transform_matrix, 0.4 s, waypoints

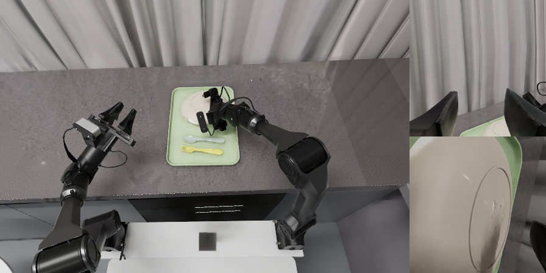R 426 -36 56, 64 39 -65, 60 27 75, 99. L 276 210 234, 82 -52 23, -52 -85 -6, 44. Camera -176 -26 798, 54 1 -84, 0 -100 -1
right matrix: -0.472 0.601 0.645 0.426 0.879 0.268 0.394 -0.036 0.064 0.753 -0.655 0.056; gripper: 0.099
left matrix: -0.228 -0.519 0.824 0.276 0.075 -0.853 -0.517 0.210 0.971 -0.056 0.234 0.234; gripper: 0.044

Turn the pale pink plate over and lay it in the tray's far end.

right matrix: -0.513 0.592 0.622 0.399 0.858 0.345 0.379 -0.049 0.010 0.728 -0.685 0.061
left matrix: -0.206 -0.498 0.843 0.281 0.064 -0.866 -0.496 0.214 0.977 -0.048 0.210 0.221; gripper: 0.045
